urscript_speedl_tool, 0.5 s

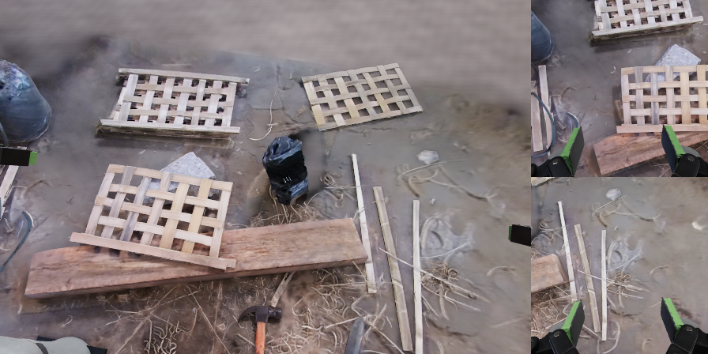R 454 571 193, 9 89 45, 99 -2 -15, 88. L -463 563 346, 9 88 47, 98 0 -18, 88. Camera 950, 0 88 47, 100 0 0

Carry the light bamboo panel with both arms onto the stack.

speedl(in_tool([-0.017, -0.165, 0.087, 0.21, -0.22, -0.57]), a=5) # right
rq_move(20) # right
speedl(in_tool([-0.006, 0.003, 0.078, -0.01, -0.09, 0.00]), a=5) # left
rq_move(32) # left
